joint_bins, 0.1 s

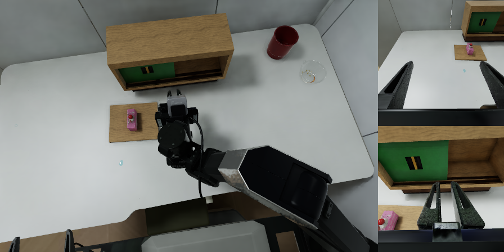R joints 54 139 -71 -56 -52 9, 431 35 149, 98 2 -20, 1 -100 -1, 15. L joints 1 0 -2 3 0 0, 119 324 213, 100 2 -9, 2 -100 0, 95. Camera 178 25 685, 28 -3 -96, -12 -99 0

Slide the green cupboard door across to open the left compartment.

128 145 93 143 128 126 37 128 128 128 128 128 128 255
